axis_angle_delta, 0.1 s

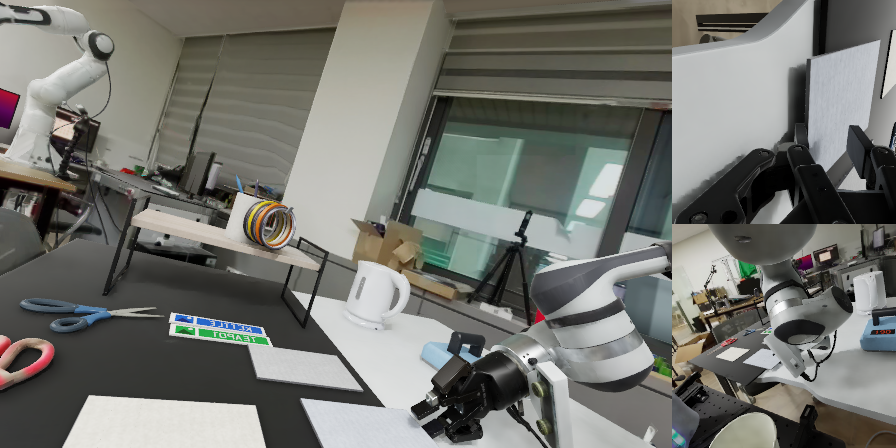R 378 -12 27, 9 82 -56, 6 56 83, 35. Camera 50 397 264, 88 -47 0, -44 -84 30

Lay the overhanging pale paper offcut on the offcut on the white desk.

position: -0.5 0.6 0.1; rotation: -0.88 -0.12 0.47 1.1; gripper: 3.6
